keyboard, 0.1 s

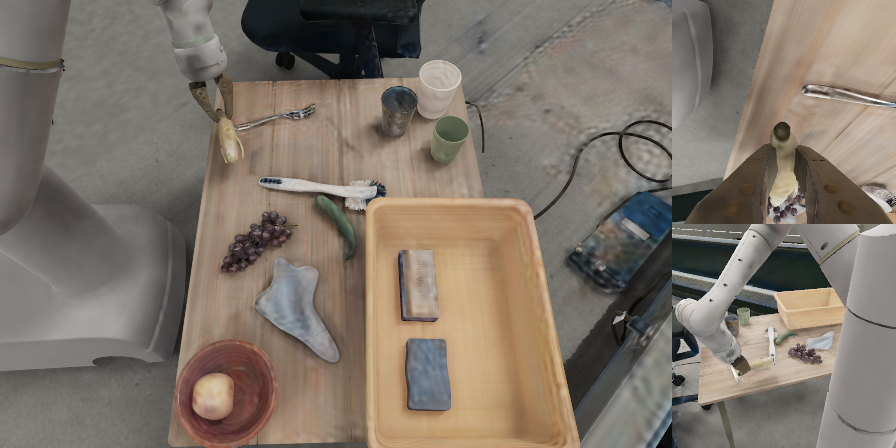R -246 701 619, 16 91 -39, 92 0 39, 25. Camera 774, -1 89 46, 100 1 0

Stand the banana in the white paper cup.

> x25
